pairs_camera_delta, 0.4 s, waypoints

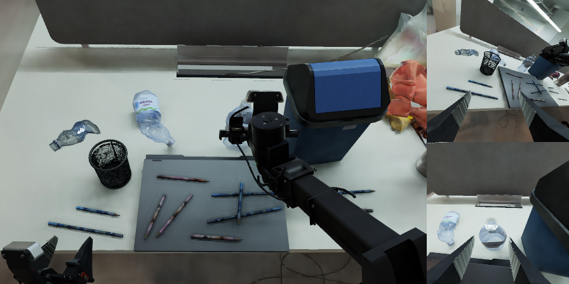R 91 -58 847, -10 -54 84, 99 0 12, 56. L -285 202 735, 24 -68 70, 91 -9 -40, 88. Camera 856, 3 -57 -82

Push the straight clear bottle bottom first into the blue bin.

R: position x=-7 y=-14 z=+7 rotation rx=-0.4 ry=+0.8 rz=+0.5 grip=-1
